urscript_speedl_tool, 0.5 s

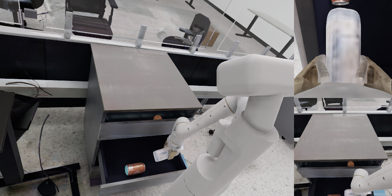R 441 1001 690, 3 100 3, -30 -2 95, 59. Camera 700, 19 64 75, 96 -29 0

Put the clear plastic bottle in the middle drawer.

speedl(in_tool([0.004, 0.001, 0.059, 0.02, 0.03, -0.01]), a=5)
rq_move(228)
